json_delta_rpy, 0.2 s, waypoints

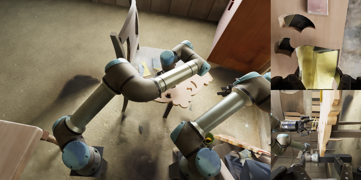R 487 -549 42, -16 99 0, 0 0 -100, 62. L 527 -195 57, 9 -25 -96, 94 35 0, 65. Camera -102 36 994, 51 1 -86, 5 -100 2

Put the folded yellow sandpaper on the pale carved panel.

{"right": {"position": {"x": -0.1, "y": -0.1, "z": 0.0}}, "left": {"position": {"x": 0.4, "y": -1.4, "z": -15.9}, "rotation": {"roll": 0.1, "pitch": 0.1, "yaw": -0.1}, "grip": 0.64}}
